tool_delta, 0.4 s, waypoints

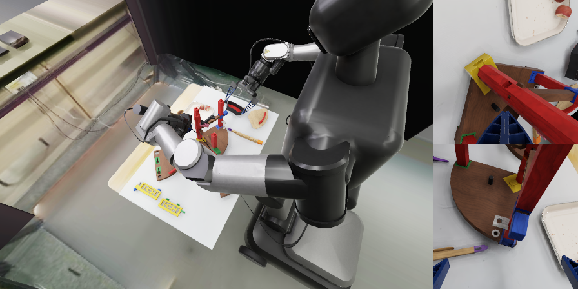R 94 776 697, -58 62 -52, -75 -18 63, 102. L -122 759 539, 34 82 46, 44 -57 70, 0. Camera 910, 0 86 51, 100 0 0

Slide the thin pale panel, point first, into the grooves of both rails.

R489479477512487469501 L502497497501501500500
